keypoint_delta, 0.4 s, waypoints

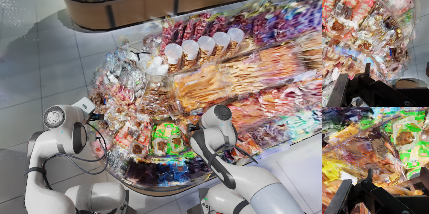R 208 951 443, -10 97 22, -99 -11 3, 75. L -336 822 457, -2 87 49, -100 -1 -2, 88. Camera 2120, 1 85 53, 100 -1 0

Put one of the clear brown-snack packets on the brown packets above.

R361592517480511439475494456
